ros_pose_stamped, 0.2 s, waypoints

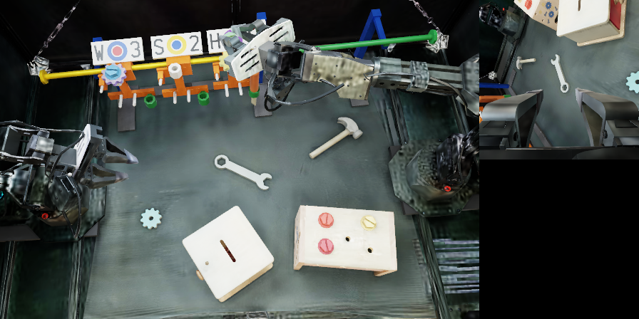R 217 21 359, 67 59 -46, 63 -78 -9, 25. L -10 243 251, -7 -78 -62, -43 58 -69, 38. Camera -309 23 1003, 37 -1 -93, -6 -100 -2
right_pose: {position: {x: 0.2173, y: 0.0211, z: 0.3591}, orientation: {x: -0.812, y: -0.263, z: -0.477, w: 0.208}}
right_gripper: {position: 0.0251}
left_pose: {position: {x: -0.0102, y: 0.2435, z: 0.2511}, orientation: {x: 0.183, y: -0.881, z: 0.418, w: 0.126}}
left_gripper: {position: 0.0379}

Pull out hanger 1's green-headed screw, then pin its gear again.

right_pose: {position: {x: 0.2134, y: 0.0161, z: 0.3716}, orientation: {x: -0.812, y: -0.264, z: -0.475, w: 0.211}}
right_gripper: {position: 0.0000}
left_pose: {position: {x: -0.0049, y: 0.2354, z: 0.2532}, orientation: {x: 0.171, y: -0.889, z: 0.412, w: 0.101}}
left_gripper: {position: 0.0636}
